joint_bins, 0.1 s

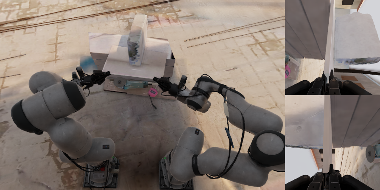R joints 64 -50 -79 -162 89 143 -70, 447 -96 308, 55 83 -1, -1 0 -100, 9. L joints 5 3 26 -147 -88 89 57, 486 207 307, 50 -87 -3, 3 -1 100, 9. Camera -140 -28 1172, 48 1 -88, 2 -100 0

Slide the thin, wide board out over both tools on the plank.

128 128 128 128 128 128 128 140 128 128 128 128 128 127 128 140
